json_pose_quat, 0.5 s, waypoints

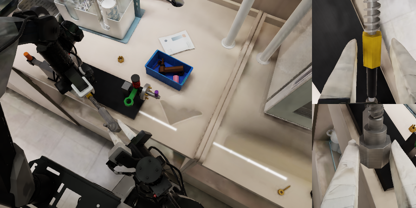R 253 196 103, 42 90 -16, 86 -33 39, 28. L 314 340 89, -7 -29 -95, -92 38 -4, 35. Camera 145 13 695, 35 17 -92, 44 -90 0
{"right": {"position": [0.253, 0.196, 0.103], "rotation": [0.232, -0.546, -0.530, -0.606], "gripper": 0.028}, "left": {"position": [0.314, 0.340, 0.089], "rotation": [0.113, 0.546, -0.824, 0.102], "gripper": 0.035}}

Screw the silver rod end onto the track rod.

{"right": {"gripper": 0.000}, "left": {"position": [0.313, 0.338, 0.083], "rotation": [0.111, 0.549, -0.822, 0.102], "gripper": 0.000}}
